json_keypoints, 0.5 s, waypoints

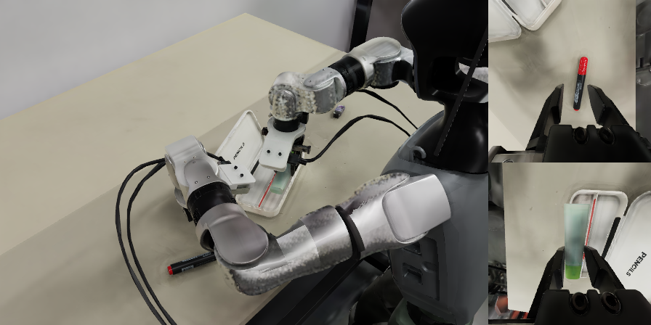R 279 -6 65, -2 -2 -100, 92 38 -2, 26. L 274 197 65, -3 -17 -98, -94 34 -3, 35. Camera -132 557 677, 51 -56 -65, -74 -68 0
{"right": {"points": [280.9, -3.5, 185.0, 257.8, -14.6, 65.5, 299.8, 2.9, 64.5]}, "left": {"points": [277.2, 217.4, 183.2, 248.2, 206.1, 64.0, 300.2, 187.5, 65.9]}}

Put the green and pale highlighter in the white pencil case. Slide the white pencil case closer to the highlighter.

{"right": {"points": [289.0, 10.9, 184.4, 280.4, 1.1, 64.7, 299.1, 8.2, 64.5]}, "left": {"points": [280.8, 235.9, 184.5, 250.6, 240.0, 65.0, 301.7, 216.5, 64.6]}}
